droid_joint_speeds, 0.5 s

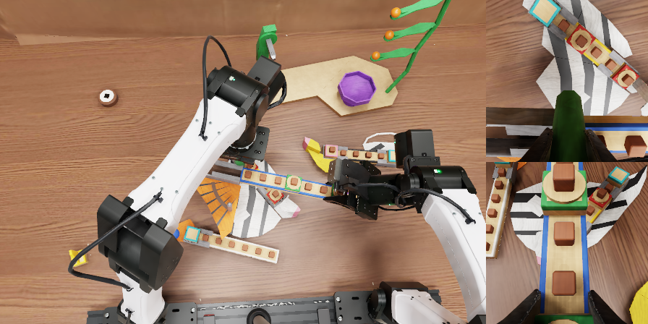R joints -2 72 47 -55 -46 -74, 233 -147 158, 20 68 -70, 96 -26 1, 31. L joints -35 113 110 -87 -1 -20, 312 39 194, 0 1 -100, -27 -96 -1, 22. Camera 44 46 888, 34 -2 -94, -6 -100 0

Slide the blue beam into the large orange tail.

[0.03, -0.02, -0.05, 0.07, -0.01, 0.07, 1.00, 0.00, 0.00, 0.00, 0.00, 0.00, 0.00, 1.00]
